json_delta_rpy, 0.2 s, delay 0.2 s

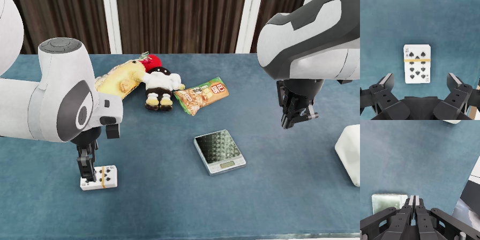R 418 -259 189, 0 0 -100, -95 -32 0, 1. L 376 193 82, 0 0 -100, -99 -12 0, 85. Camera -108 5 735, 69 -2 -72, -1 -100 2

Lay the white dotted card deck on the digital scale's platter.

{"right": {"position": {"x": 3.5, "y": -46.1, "z": 4.0}, "grip": 0.00}, "left": {"position": {"x": 0.3, "y": -0.9, "z": -7.1}}}
